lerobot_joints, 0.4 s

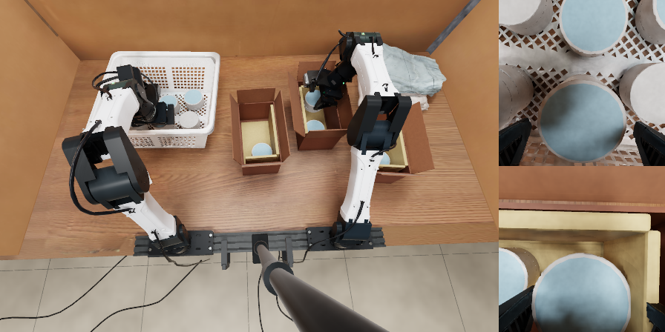R joints -4 141 132 -83 -23 -96, 474 -215 90, 1 38 -92, 100 3 2, 72. L joints 14 107 80 -47 3 10, 401 332 88, 28 1 -96, 4 -100 0, 90. Camera -27 33 790, 34 -1 -94, -3 -100 0
{"right_j1.pos": -3.7, "right_j2.pos": 140.9, "right_j3.pos": 132.3, "right_j4.pos": -82.6, "right_j5.pos": -23.0, "right_j6.pos": -96.1, "right_grip.pos": 79, "left_j1.pos": 13.5, "left_j2.pos": 107.4, "left_j3.pos": 79.8, "left_j4.pos": -46.5, "left_j5.pos": 3.0, "left_j6.pos": 10.4, "left_grip.pos": 99}

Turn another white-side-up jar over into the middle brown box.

{"right_j1.pos": -2.9, "right_j2.pos": 140.7, "right_j3.pos": 125.3, "right_j4.pos": -77.4, "right_j5.pos": -23.0, "right_j6.pos": -94.9, "right_grip.pos": 34, "left_j1.pos": 13.8, "left_j2.pos": 108.1, "left_j3.pos": 79.9, "left_j4.pos": -45.8, "left_j5.pos": 3.4, "left_j6.pos": 10.9, "left_grip.pos": 100}
